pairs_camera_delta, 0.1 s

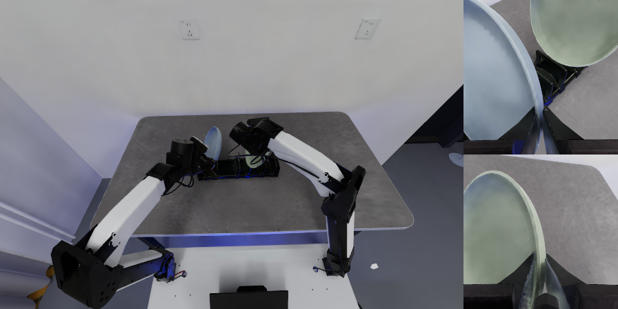R 148 -51 723, 41 -16 90, 91 1 -42, 7. L -67 27 711, 53 -11 84, 74 53 -40, 4. Camera 799, -2 -64 -77

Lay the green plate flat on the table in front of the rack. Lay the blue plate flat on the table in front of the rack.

R: position x=+50 y=+32 z=-12 rotation rx=-2.5 ry=-13.9 rz=+5.7 grip=-7 | L: position x=-18 y=+56 z=-15 rotation rx=-3.7 ry=-17.0 rz=+10.4 grip=-4
